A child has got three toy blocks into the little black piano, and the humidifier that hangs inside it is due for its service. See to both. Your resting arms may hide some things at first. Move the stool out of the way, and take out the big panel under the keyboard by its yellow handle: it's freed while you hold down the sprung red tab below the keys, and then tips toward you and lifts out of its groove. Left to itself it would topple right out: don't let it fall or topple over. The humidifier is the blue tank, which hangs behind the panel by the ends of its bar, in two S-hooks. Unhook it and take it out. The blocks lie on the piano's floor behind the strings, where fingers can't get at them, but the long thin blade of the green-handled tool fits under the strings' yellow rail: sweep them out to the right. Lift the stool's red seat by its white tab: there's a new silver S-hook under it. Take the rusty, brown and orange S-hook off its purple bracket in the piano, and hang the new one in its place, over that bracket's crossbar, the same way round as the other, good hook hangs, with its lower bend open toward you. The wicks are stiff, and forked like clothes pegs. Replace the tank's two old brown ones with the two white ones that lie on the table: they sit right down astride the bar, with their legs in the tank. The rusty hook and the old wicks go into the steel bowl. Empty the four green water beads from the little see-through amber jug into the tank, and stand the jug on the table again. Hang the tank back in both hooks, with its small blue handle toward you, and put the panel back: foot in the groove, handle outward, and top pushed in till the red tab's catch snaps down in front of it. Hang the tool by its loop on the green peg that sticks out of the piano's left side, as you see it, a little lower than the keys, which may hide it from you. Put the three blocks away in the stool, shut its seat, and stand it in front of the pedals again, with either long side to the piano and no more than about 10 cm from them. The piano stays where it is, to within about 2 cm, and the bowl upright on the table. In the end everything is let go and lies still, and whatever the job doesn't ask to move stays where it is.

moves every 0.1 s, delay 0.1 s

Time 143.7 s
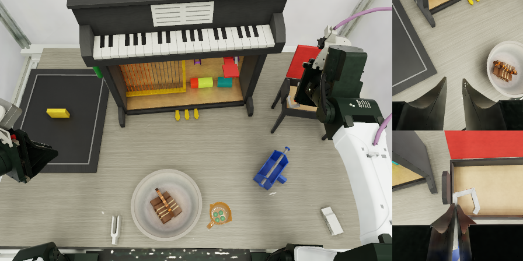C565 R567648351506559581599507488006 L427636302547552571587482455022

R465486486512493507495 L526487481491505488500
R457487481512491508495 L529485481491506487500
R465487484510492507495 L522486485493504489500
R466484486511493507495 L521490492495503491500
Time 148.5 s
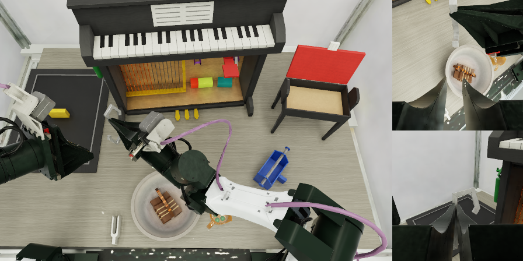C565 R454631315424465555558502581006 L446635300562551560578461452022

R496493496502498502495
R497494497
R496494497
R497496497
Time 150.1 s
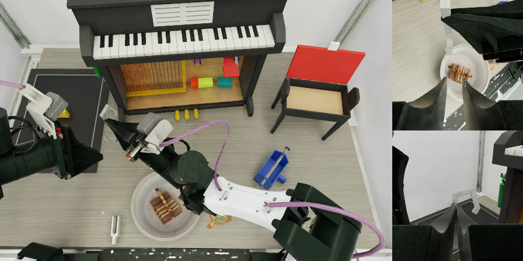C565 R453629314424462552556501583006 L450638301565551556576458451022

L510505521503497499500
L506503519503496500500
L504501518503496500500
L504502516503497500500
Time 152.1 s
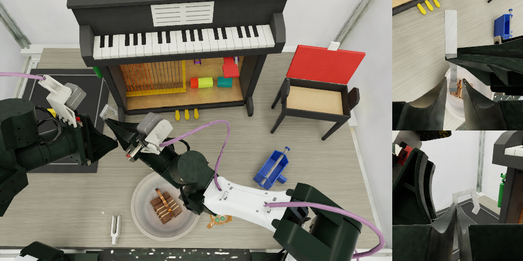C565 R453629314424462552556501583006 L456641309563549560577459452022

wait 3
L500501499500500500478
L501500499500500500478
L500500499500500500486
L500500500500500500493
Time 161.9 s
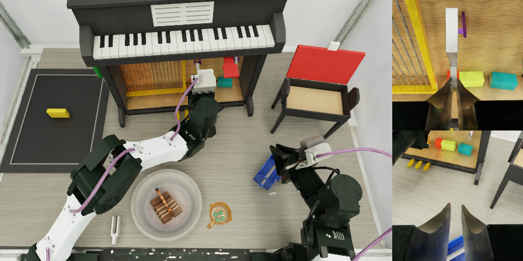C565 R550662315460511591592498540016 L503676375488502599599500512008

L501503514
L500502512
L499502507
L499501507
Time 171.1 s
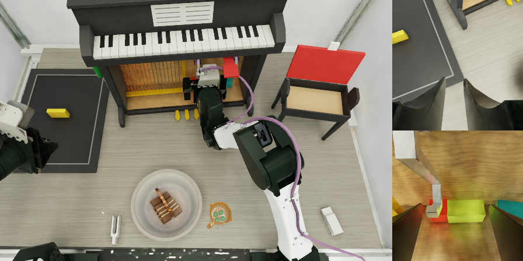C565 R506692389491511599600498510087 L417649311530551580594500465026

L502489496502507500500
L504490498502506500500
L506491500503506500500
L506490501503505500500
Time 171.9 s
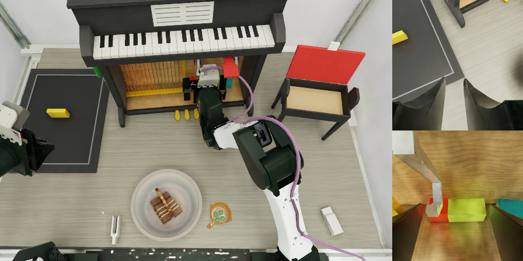C565 R506693389490511599599498510087 L417647310533551579592500461026

L501497501
hold
hold
hold
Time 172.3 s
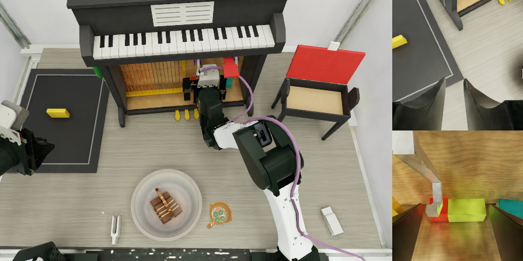C565 R506693389490511599599498510087 L418646310535550579591500459026

R500499504501498500500
R500500508501497500500
R500505508
R502508507
R502510503
R500505502
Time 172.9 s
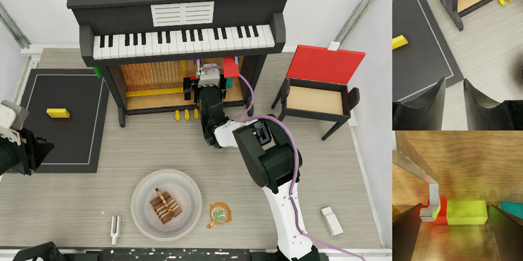C565 R506696391488512599599498512087 L418646310535550579591501459026

R500502502
R500500503
R500502503
R500504503
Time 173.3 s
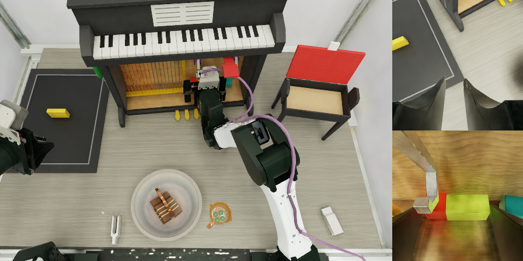C565 R506698391488513598599498512087 L418646310535549580591501459026

R501502503
R501498502
R501499502
R501499501
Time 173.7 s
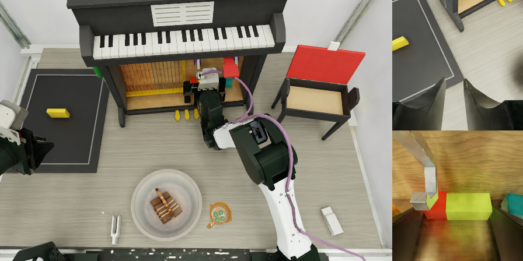C565 R506699391488511599599498512087 L418645310535549580591501459026

R501499501
R501499501
R501499501
R501499501
hold
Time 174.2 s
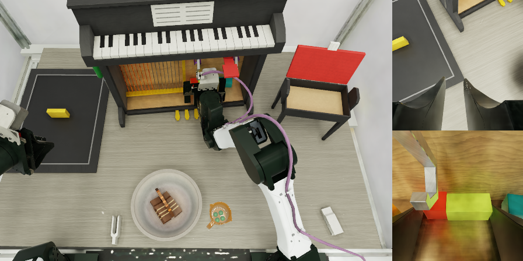C565 R506699391488511599599499512087 L418645310535549580591501459026

hold
hold
hold
hold
hold
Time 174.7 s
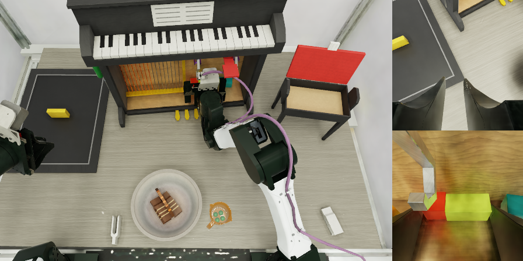C565 R506699391488511599599499512087 L417646310535549580591501460026

hold
R500499501500500500469
R500499500500500500469
R500499500500500500477
R500499500500500500482
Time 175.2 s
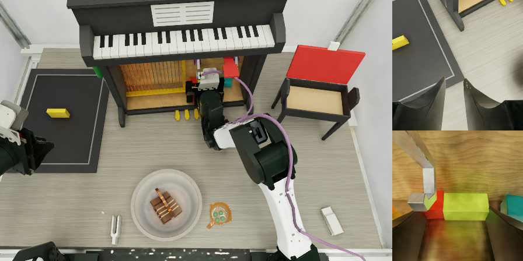C565 R506699391488511599599498512075 L417646310535549580592501460026

R500500500500500500482
R500499500500500500482
R500494499
R500489498
R502487488
R503484478
R505482464
R505479454
R502479464
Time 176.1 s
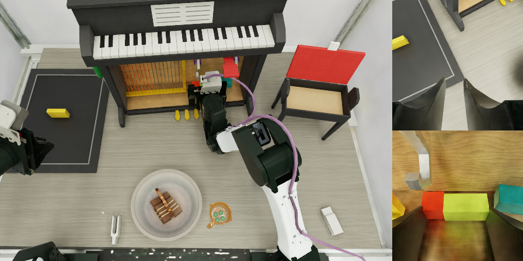C565 R508699386488513598599498513075 L417646310535549580592501460026

R501476464502501502490
R504473463502501502490
R507474466502502502490
R513466468502503503490
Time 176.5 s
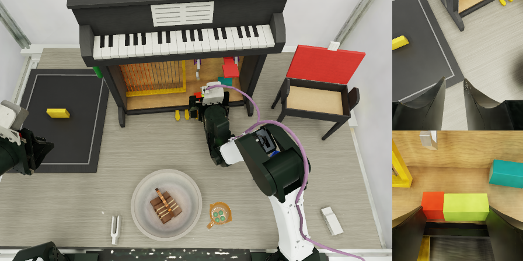C565 R510699374487516598599496514075 L417646310535549580592501460026

R518461471502504505490
R525464467499505504490
R530465468497506504490
R532469469495506504490
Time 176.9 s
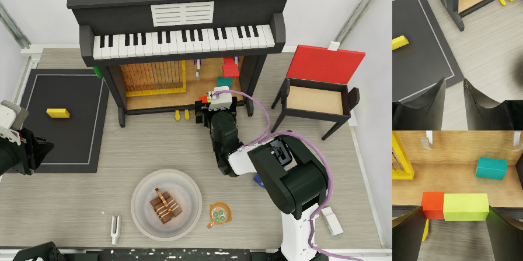C565 R514690366488515598599497513075 L417646310535549580592501460026

R537476469492507503490
R531488476492506502490
R531491475491506502490
R531494472490506502490
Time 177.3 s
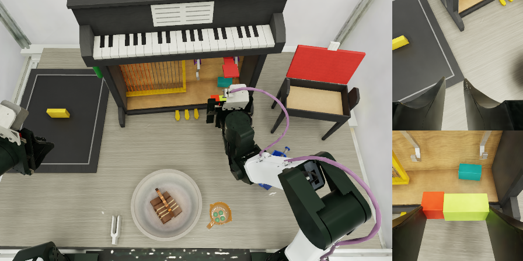C565 R522679360492516598600500508075 L417646310535549580592501460026

R536494465488506501490
R528492472491505502490
R527491472491504502490
R528497470489504502490
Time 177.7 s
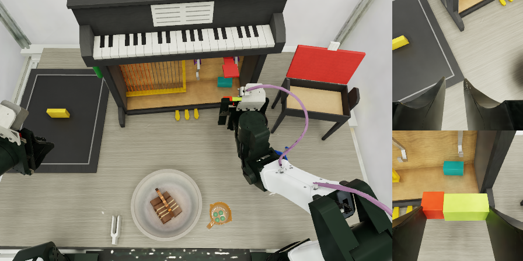C565 R531672354497520598600501503075 L417646310535549580592501460026

R535499465487505501490
R528500470489504501490
R527499471489503501490
R527504470487503501490
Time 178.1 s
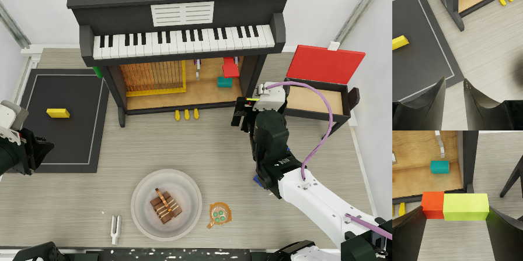C565 R540665349501524597600503498075 L417646310535549580592501460026

R533501467485504501490
R526498473489503502490
R526493478490503502490
R527492483489502502490
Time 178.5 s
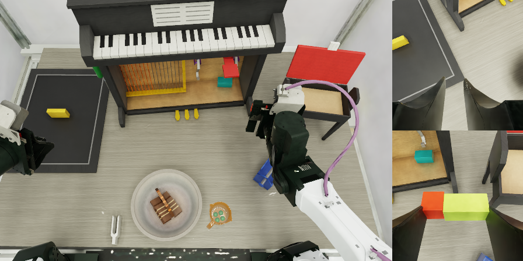C565 R550663342505532595600502494075 L417646310535549580592501460026

R535488484488503502490
R526488485491502502490
R525489490491501501490
R525492495490499500490
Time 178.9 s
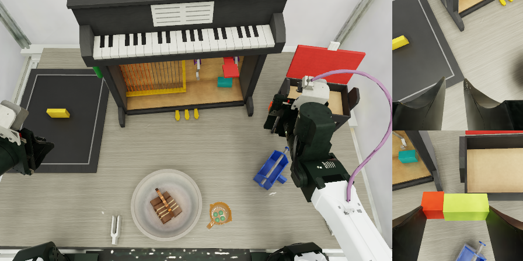C565 R560658340509539592599504488075 L417646310535549580592501460026

R533490500489499499490
R527495500491500499490
R521500505490498499490
R519503510489497499490
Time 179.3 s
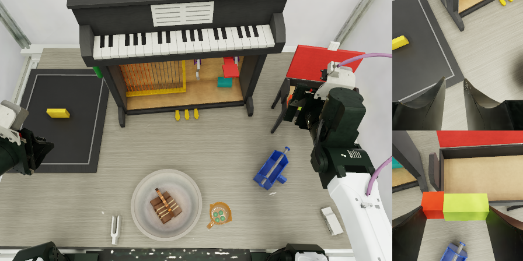C565 R571652342513543589599503485075 L417646310535549580592501460026

R524499517489497499490
R523498513492499499490
R515500510493498499490
R509502508493497499490
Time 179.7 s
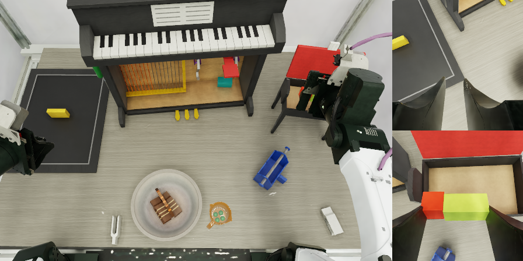C565 R580651348513550586599501484075 L417646310535549580592501460026

R509501510494498499490
R510502509495499500490
R507502506495499500490
R505502504496499500490
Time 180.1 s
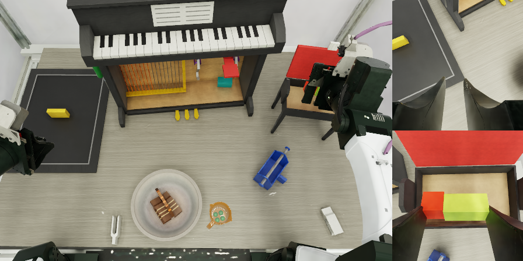C565 R583651352513553584599499485075 L417646310535549580592501460026

R504501504496499500490
R504501503497499500490
R505501503497499500490
R505502503497499500490
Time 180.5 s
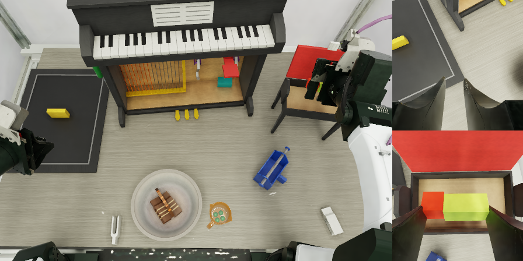C565 R585650354513554583599498485075 L417646310535550580592501460026

R503502501497499500490
R500502499497499500490
R498502497
R498502497
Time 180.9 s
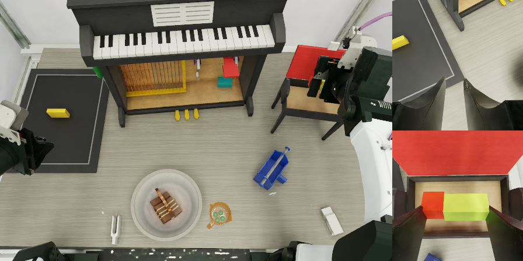C565 R587650355513555582599498486075 L417646310535549580592501460026

R498502497
R498502497
R498501497
R498501498
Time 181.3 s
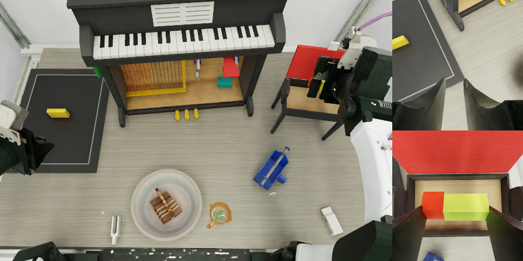C565 R586651355513556582599498486075 L417646310535550580592501460026

hold
hold
hold
hold
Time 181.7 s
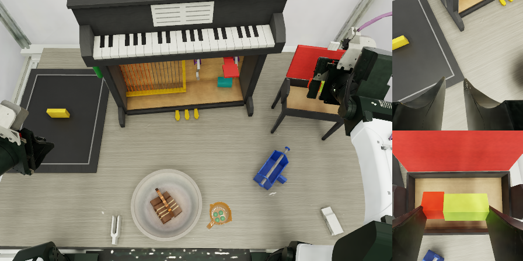C565 R586651355513557581599498486075 L417646310535550580592501460026

R500504507
R501509514
R502518521
R504523526
R504519523
R503516518503500500490
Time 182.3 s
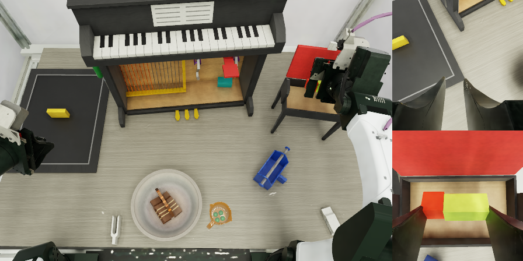C565 R587658359512560579599498486075 L417646310535550580592501460026

R501514512504500500490
R500515508503500500490
R499517505
R499519503
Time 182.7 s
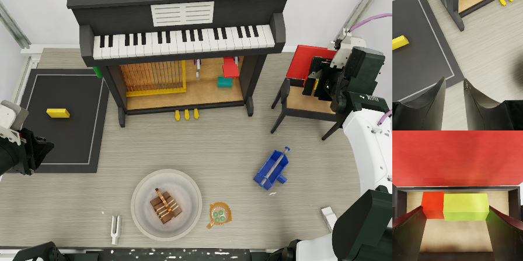C565 R588660362512557581599498486075 L417646310535550580592501460026

R500519501
R499519500
R499519500
R499519501
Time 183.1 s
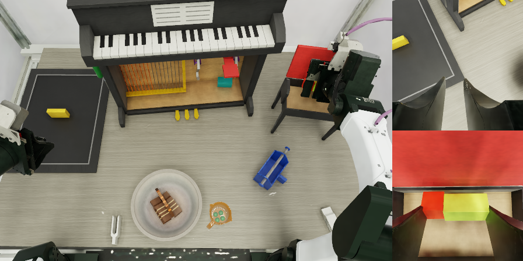C565 R588663363512557581599498486075 L417646310535550580592501460026

R499518501
R499515500
R499513499
R499511499
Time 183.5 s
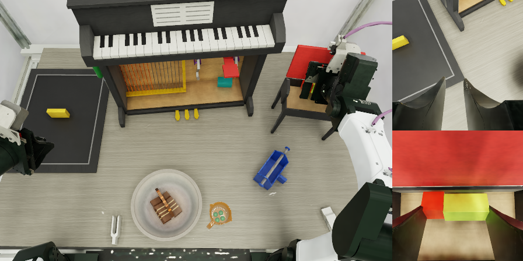C565 R588665363512557581599498486075 L417646310535550580592501460026

R498511499
R498511499
R498511498
R499510498
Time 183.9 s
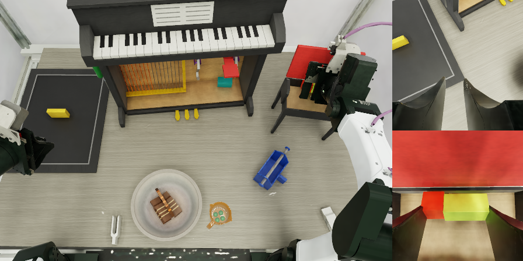C565 R588666363512557581599498486075 L417646310535550580592501460026

R499506499
hold
hold
hold
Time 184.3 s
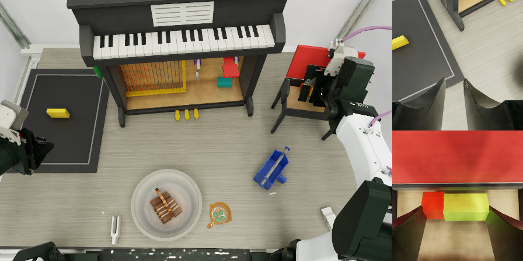C565 R588668363512557581599498486075 L417646310535550580592501460026

hold
hold
hold
R500500500500500500514
R500501500500500500510
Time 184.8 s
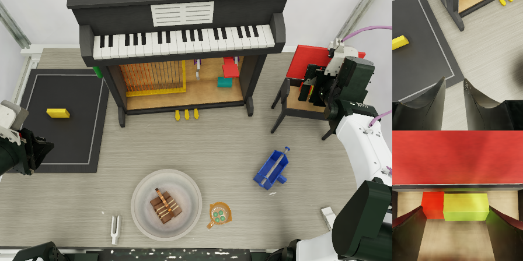C565 R588667363512557581599498486075 L417646310535550580592501460026

R500501500500500500509
hold
hold
hold
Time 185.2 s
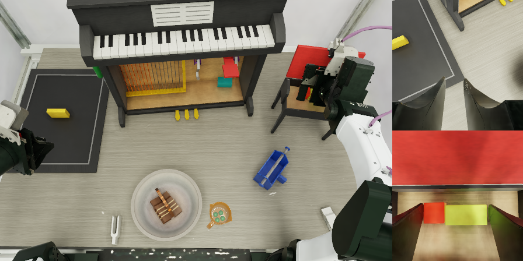C565 R588667363512557581599498486085 L417646310535550580592501460026

R500490499
R500480499
R499467497
R499454495
R497450482
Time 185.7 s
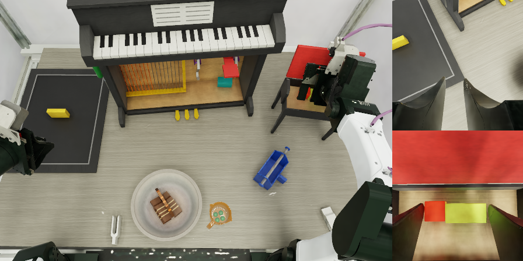C565 R588665363512558581599498486085 L417646310535550580592501460026

R494452467
R486464455503501500500
R480473452505502499500
R481489460504502499500
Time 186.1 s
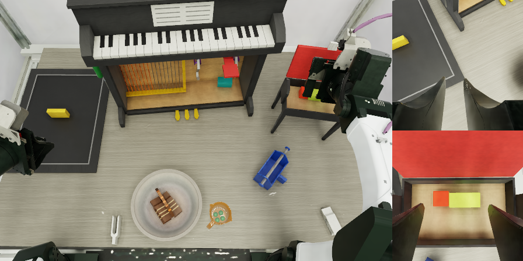C565 R586654356512556582599498487085 L417646310535550580592501460026

R478503468505502499479
R479509475507504499479
R475514474509505499485
R483500483510505499500
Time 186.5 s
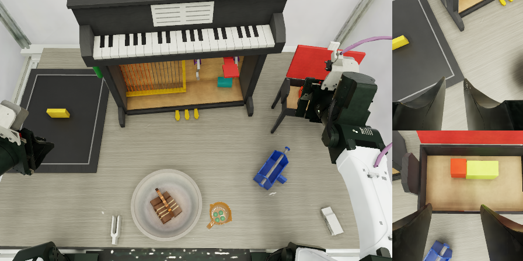C565 R577659345511555583599498489064 L417646310535550580592501460026

R482493491515505499500
R480493497517505499500
R472503494517505499500
R477498496514504499500
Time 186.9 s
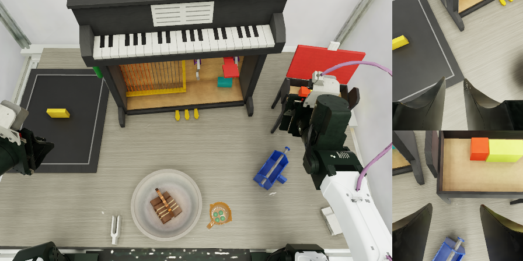C565 R567664340511548587599498489064 L417646310535550580592501460026

R480493504517505500500
R480491509519505500500
R473498510519504500500
R477497509516503501500
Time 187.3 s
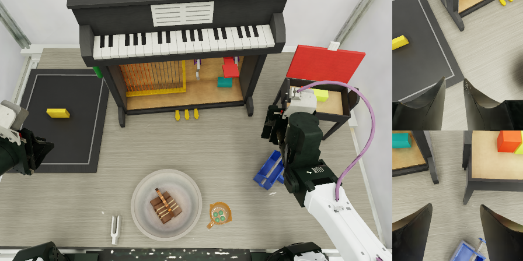C565 R557669338509539592600497491064 L417646310535550580592501460026

R480498516515504501500
R482499522515505502500
R476504526515504501500
R480502520512503501500
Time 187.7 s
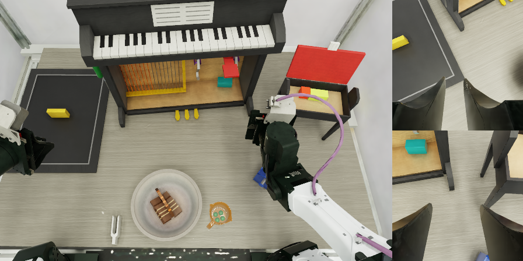C565 R548673342507530595600497493064 L417646310535550580592501460026

R484499524513503502500
R486495528513503502500
R482501534513502502500
R484499528510502501500
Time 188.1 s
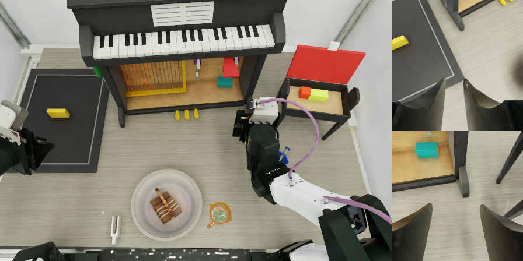C565 R541681348507525596600497494064 L417646310535550580592501460026

R483490534512502501500
R483485539514502502500
R480491545513501501500
R485495534509501500500
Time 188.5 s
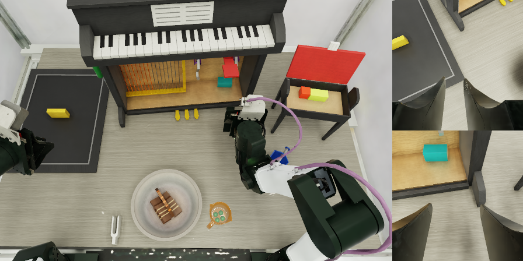C565 R535686356505521598600499495064 L417646310535550580592501460026

R486496534508501499500
R486493537509501500500
R484495543509501500500
R487501545507501499500
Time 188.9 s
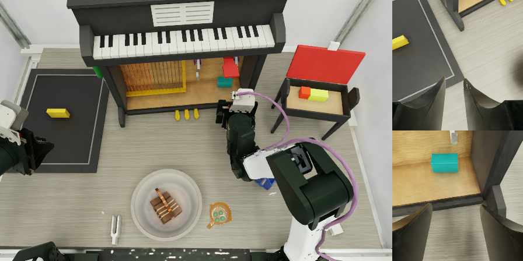C565 R530690365505517598600499495064 L417646310535550580592501460026

R491500545506501499500
R495494538506501499500
R499492535505500499500
R505491532504501499500
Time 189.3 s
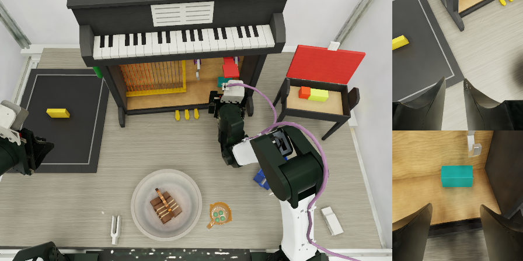C565 R526694376504514599600499496064 L417646310535550580592501460026

R506491533503501499500
R506494525
R504497520
R504500518
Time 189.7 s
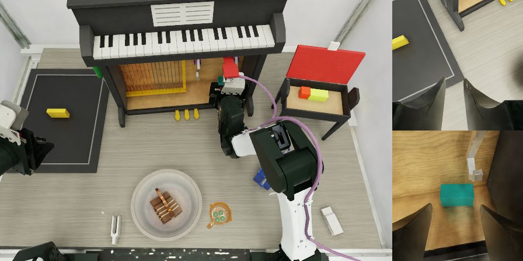C565 R526692383505510599600501495064 L417646310535550580592501460026

R504500519
R506499518
R506499517499501497500
R506499516
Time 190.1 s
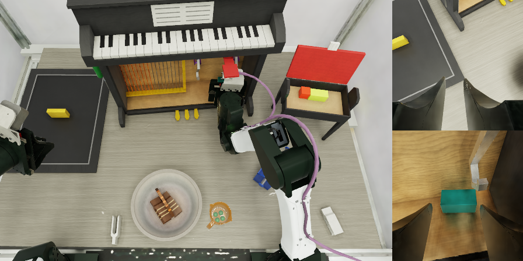C565 R526693387504510599600501496064 L417646310535550580592501460026

R505499517
R506499514
R506499512
R506497509
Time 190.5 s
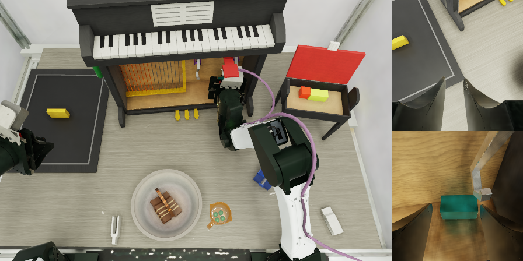C565 R526693389504511599600500496064 L417646310535550580592501460026

R505497508
R505496508
R505496508
R505496507
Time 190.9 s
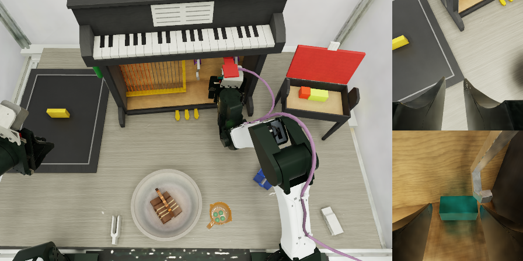C565 R526693390504511599600500496064 L417646310535550580592501460026

R504499504
R502501501
hold
hold
